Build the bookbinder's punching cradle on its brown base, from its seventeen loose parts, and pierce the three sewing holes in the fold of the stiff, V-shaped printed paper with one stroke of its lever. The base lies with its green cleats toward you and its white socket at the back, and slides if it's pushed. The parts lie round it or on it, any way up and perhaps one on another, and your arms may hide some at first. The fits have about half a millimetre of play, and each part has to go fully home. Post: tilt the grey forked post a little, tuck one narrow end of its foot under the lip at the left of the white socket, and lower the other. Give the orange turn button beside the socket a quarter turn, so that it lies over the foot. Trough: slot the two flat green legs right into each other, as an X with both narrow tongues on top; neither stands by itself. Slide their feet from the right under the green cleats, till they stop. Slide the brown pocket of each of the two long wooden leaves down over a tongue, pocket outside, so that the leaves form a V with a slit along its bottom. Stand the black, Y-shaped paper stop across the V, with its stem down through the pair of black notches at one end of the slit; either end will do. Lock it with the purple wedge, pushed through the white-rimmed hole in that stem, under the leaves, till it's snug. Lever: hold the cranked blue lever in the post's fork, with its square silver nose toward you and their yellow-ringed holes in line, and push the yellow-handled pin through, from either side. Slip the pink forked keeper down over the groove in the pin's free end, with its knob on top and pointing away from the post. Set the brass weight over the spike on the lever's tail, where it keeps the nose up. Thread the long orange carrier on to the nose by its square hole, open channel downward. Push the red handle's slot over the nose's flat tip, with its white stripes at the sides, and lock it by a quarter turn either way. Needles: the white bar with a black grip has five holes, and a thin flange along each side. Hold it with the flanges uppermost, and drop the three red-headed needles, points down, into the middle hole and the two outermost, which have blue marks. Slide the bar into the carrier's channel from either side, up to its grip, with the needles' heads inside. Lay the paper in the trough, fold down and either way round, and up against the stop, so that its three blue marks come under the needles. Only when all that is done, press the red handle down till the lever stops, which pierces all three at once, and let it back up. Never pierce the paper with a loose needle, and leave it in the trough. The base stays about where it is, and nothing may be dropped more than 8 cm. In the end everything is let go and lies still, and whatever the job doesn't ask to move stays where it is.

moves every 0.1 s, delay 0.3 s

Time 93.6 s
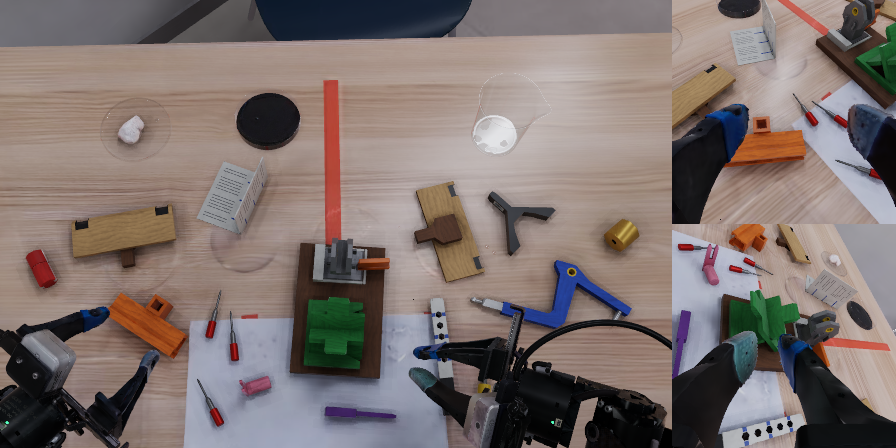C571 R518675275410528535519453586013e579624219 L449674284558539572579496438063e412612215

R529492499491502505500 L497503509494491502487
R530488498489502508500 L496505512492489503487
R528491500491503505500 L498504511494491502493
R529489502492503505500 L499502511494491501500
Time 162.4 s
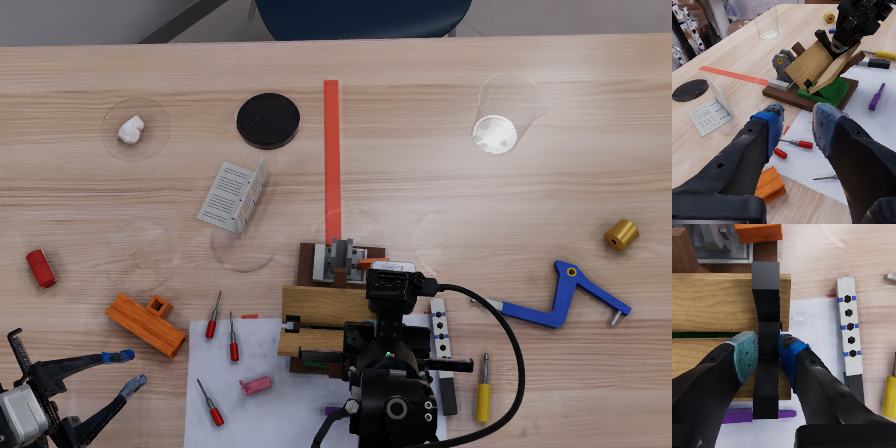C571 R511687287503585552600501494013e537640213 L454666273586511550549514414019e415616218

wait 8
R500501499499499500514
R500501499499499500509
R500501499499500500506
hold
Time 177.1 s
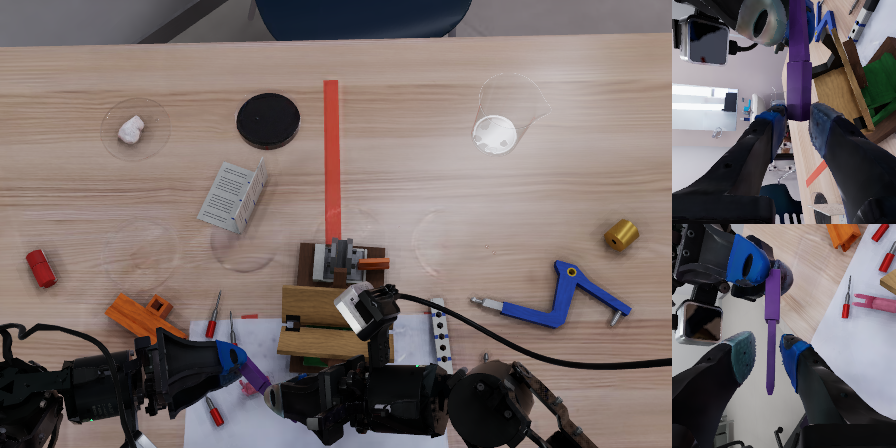C571 R482663266410542509543585532016e565634221 L479666274596517520488597477014e420623223

R523489499
R524487509500503492500 L502498493493496498490
R518488517499505485500e496502501 L504496485486492496490
R509486523501506484500e486508509 L506497478482491494490
R504486527501508486500 L507498475481492494490
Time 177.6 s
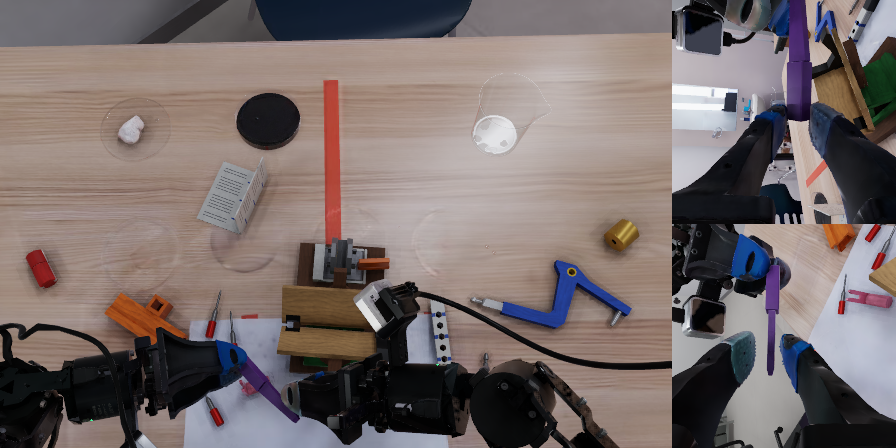C571 R489662267412547510547583529016e567633221 L480666274596516522490596475014e420623221

R504491525500507484500 L508499476481492495490
R504494525500507484500 L508500477481492495490
R503498525500506484519 L508502480481492494490
R504503525499506483519 L508503482482492494490
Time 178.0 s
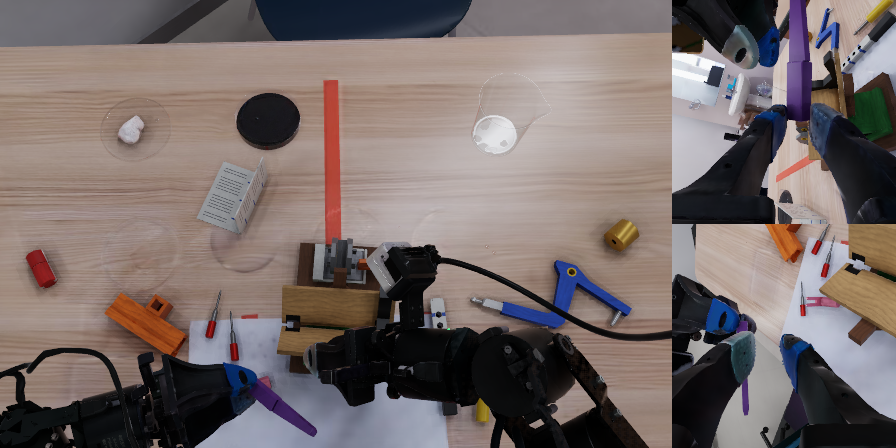C571 R493659277428567518569569523016e565633227 L483664267594514531503588452014e418620215

R505509525499507482513e482498528 L509504485482492494490
R506512525499507482500e480498525 L510505486481492494490
R504515523498507483500 L511506488481492494490
R506518525499508483500 L512506488482492493490
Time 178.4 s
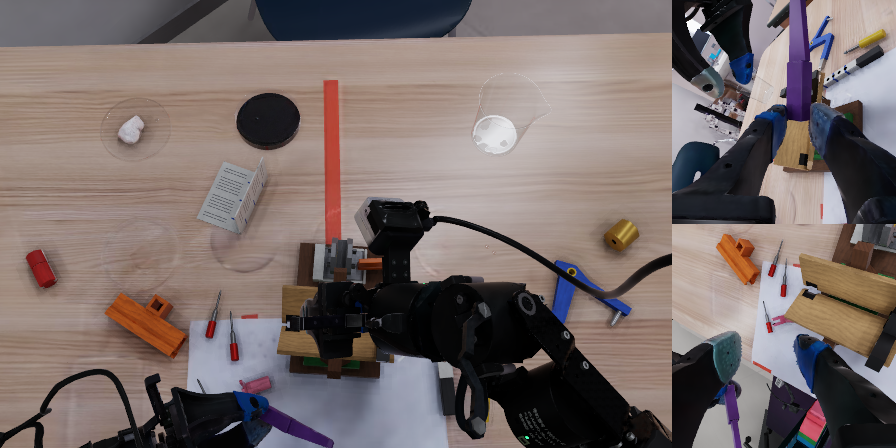C571 R495660287448582524586549515035e559633239 L486664261591514539517573434014e417619210

R505523524498508483500 L511506489482492493490
R505526522497508483500 L511506490482492493490
R506528523498508483500 L511506491483492494490
R505529522498507483500 L511506491483492494490
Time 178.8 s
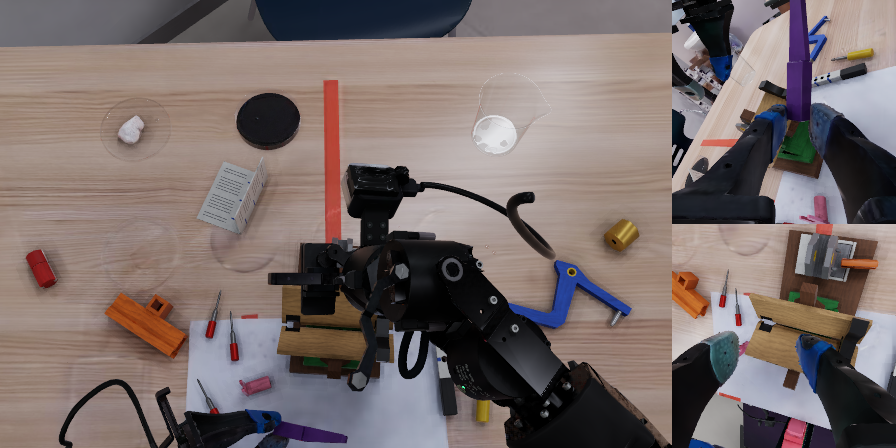C571 R497666296470591527595530507037e551632246 L489666259587517546530556423014e418619207

R504520515499505489500 L509504492488495495490
R503519510499503493500 L509505493488495495490
R503524510500502494500 L509507494484492494490
R502517505499501496500 L511507493482491493490e511506486
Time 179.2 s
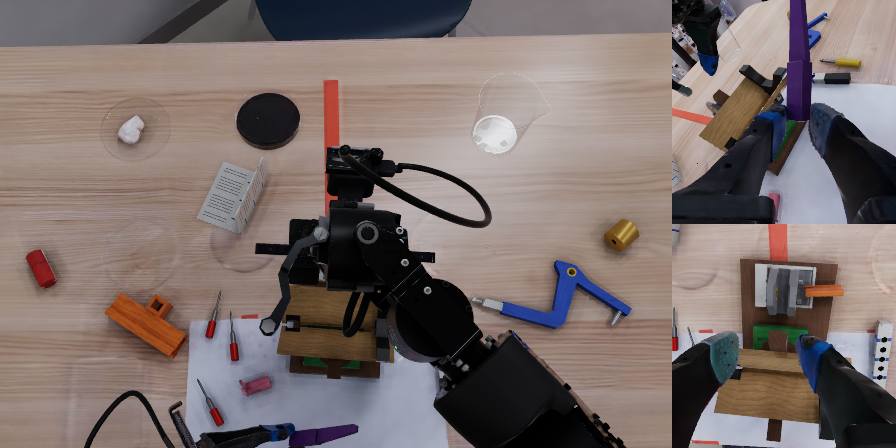C571 R499677304493596526600508497037e539631250 L492668257583520551542536417014e420621204

R501506502 L513507492482492493490
R500499503 L511507495482491493490
R499499502 L511508495483491493490
L510509497483490494490
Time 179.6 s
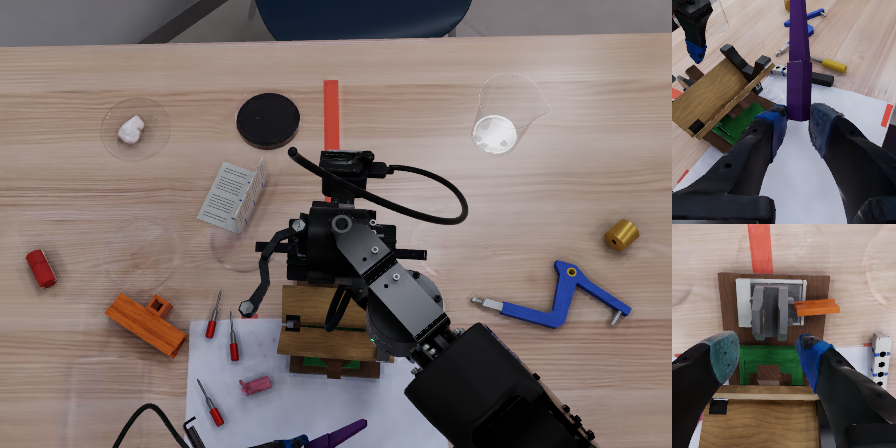C571 R500684306501597525600500495037e534630252 L496671254579526555554512417014e423623201

R499499501 L510510497482491494490
Re496502497 L512510495482492493490
Re496502497 L512509496483491493490
R499501498 L511510497483491493490
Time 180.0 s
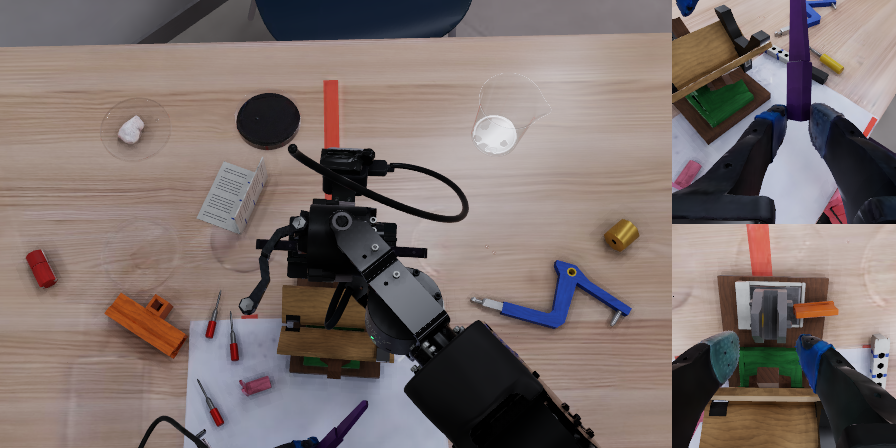C571 R500684307501597526600500495037e534630252 L498675255574533559565491424014e427625198

R500502497 L511511498483491493490
R501501499 L511512502483491494490
L511512504483491494490
L511513507484491494490
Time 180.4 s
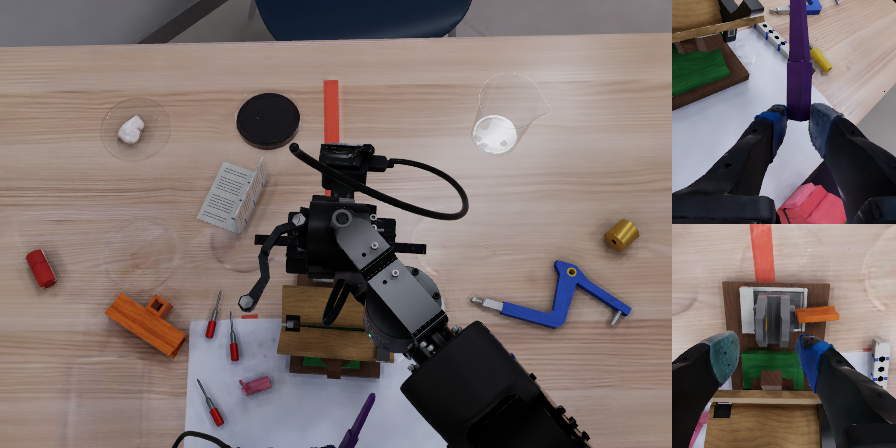C571 R500683308500596527600501495037e533630251 L503679254570541559572465440014e433628195

L510516509484491494490
L510518512484490494490
L510518513485491494490
L508510510491494496490
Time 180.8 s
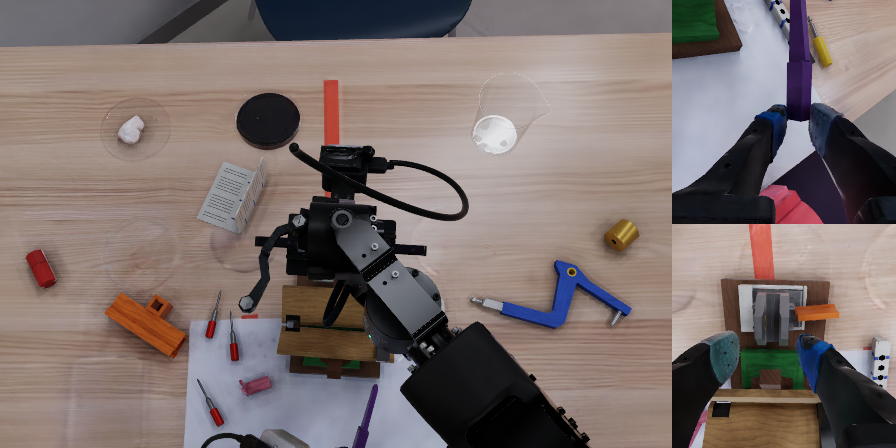C571 R500684307500596526600501495037e533630251 L506684254567549556574448457014e438630194

L506508510492495497490
L506510508491495496490
L505511509492495497490
L504508508494496498490
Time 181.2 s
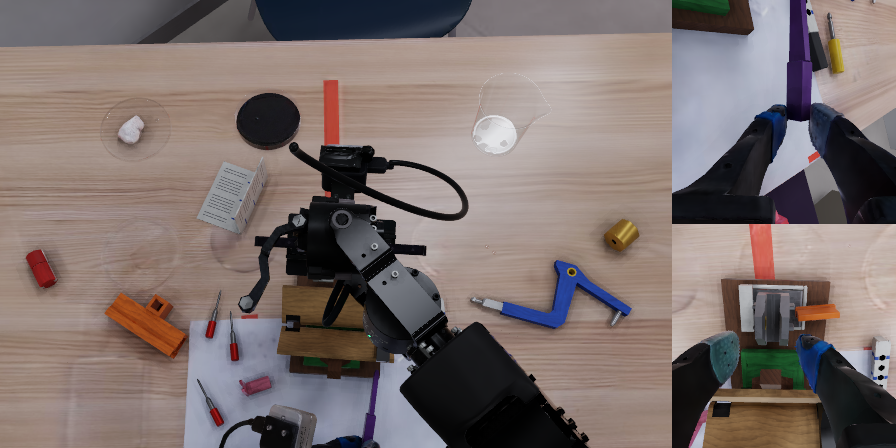C571 R500684307500596526600501495037e533630251 L509690258565554553573437475014e444634196

L503504508496497498490
L502503508497498499490
L502503508
L501501508
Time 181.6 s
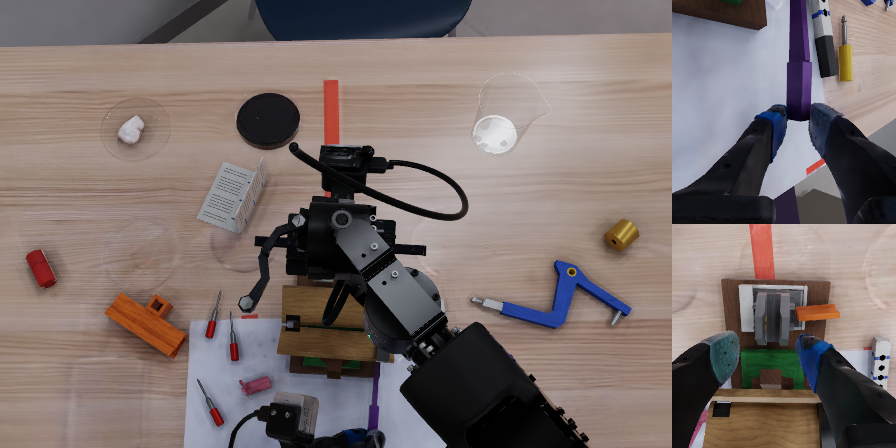C571 R500684307500596526600501495037e533630251 L511694261564557551572432486014e448636199

L501500509
L501499507
L500500504
L500500502
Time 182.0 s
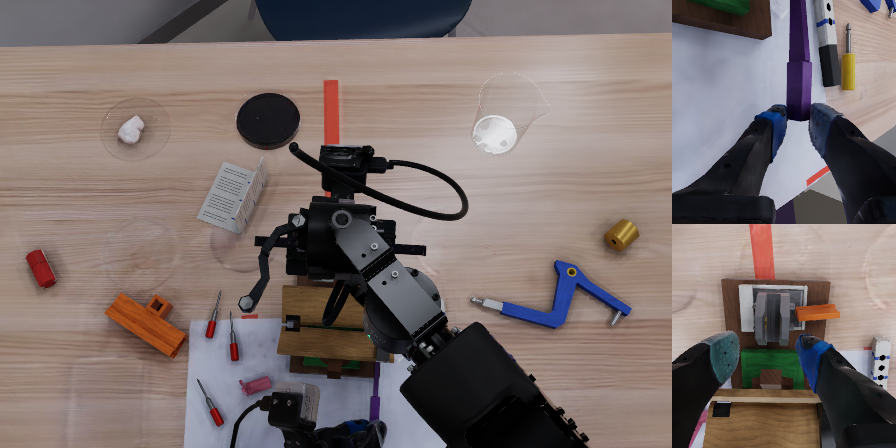C571 R500684307500596526600501495037e533630251 L511694263564558551572432488014e449637200

hold
hold
hold
hold
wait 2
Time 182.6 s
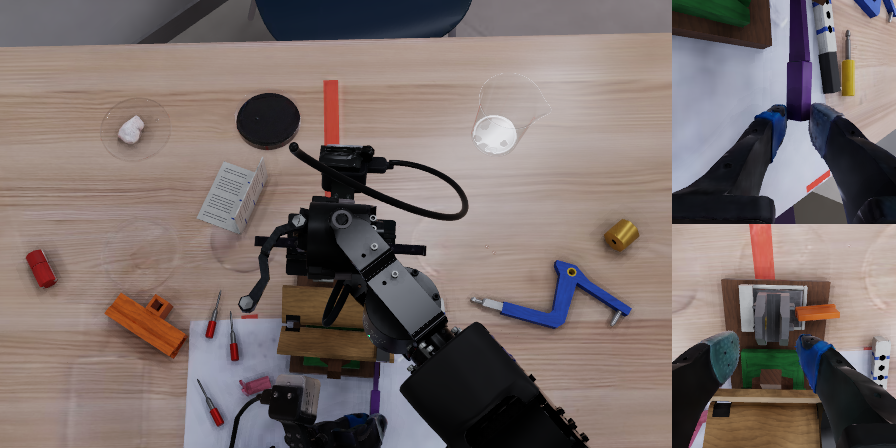C571 R500684307500596526600501495037e533630251 L511694264564558551572432488014e449637201

R501505500 L501500500499500499490
R501509500500501499500 L502499501
R501510500 L502499502499501498490
R500507501 L502499502
R501506503 L500499503
R501506504 L501499503
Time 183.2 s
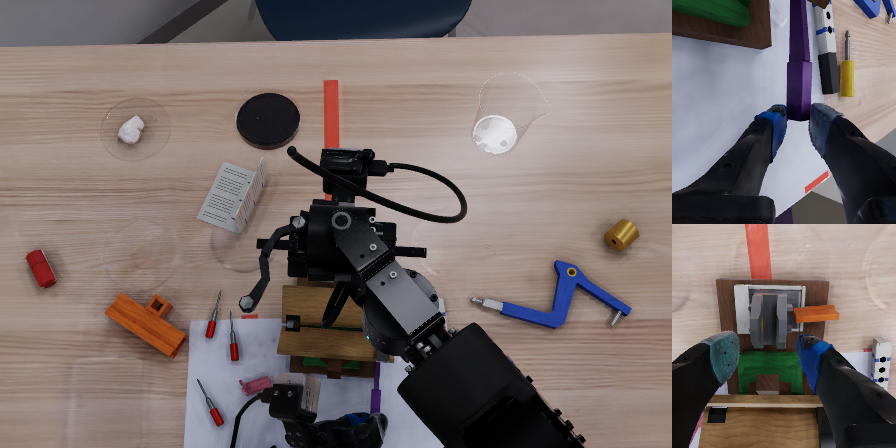C571 R500686307502597526600500495037e532630251 L512694264564558550571431489014e449637201

R500506505501501500500 L501499504500500499490
R500504505 L501499504
R500500505 L501499502
R500498504
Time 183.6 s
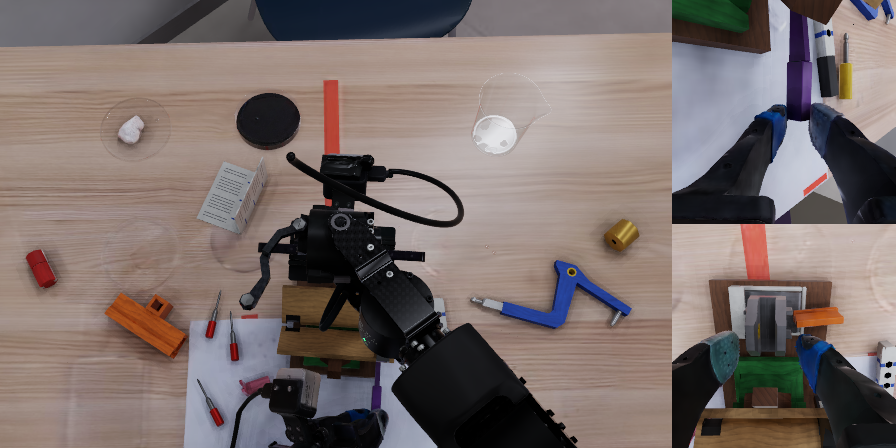C571 R500689307502597525600499494037e531630251 L512694265565557550571430489014e449638202

R499498504
R499498504
R500497504
R500498503
